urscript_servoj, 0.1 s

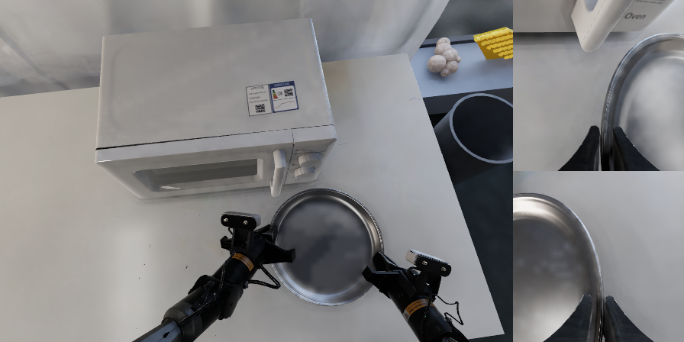R joints -20 77 -2 -40 -29 54, 235 -301 57, 72 9 -69, -32 -85 -43, 8. L joints -47 115 -56 -31 -14 -8, 319 -71 57, 55 -52 -65, -31 -86 41, 8. Camera 200 -29 785, 34 -3 -94, -10 -100 0
servoj([-0.3517, 1.3383, -0.0289, -0.6914, -0.5009, 0.9477]) # right
rq_move(234) # right
servoj([-0.8223, 2.0118, -0.9790, -0.5453, -0.2458, -0.1472]) # left
rq_move(234) # left

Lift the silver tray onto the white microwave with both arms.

servoj([-0.3621, 1.3455, -0.0275, -0.6992, -0.5105, 0.9329]) # right
rq_move(255) # right
servoj([-0.8273, 2.0128, -0.9784, -0.5359, -0.2524, -0.1572]) # left
rq_move(255) # left
